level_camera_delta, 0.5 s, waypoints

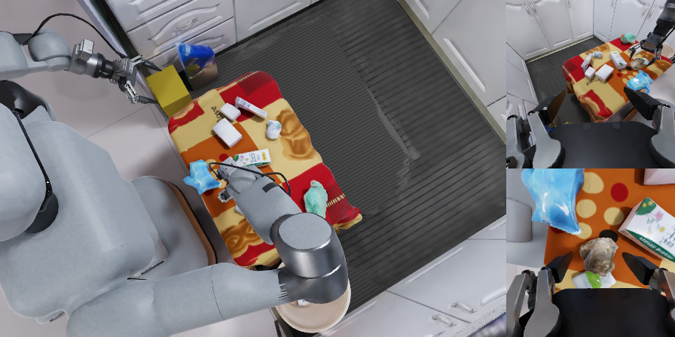R -63 1146 182, -12 98 13, 74 0 67, 89. L -284 972 460, 78 62 -5, -6 0 -100, 100. Camera 1700, 0 98 21, 100 0 0

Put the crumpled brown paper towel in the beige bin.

R501506501500500500478 L500500500
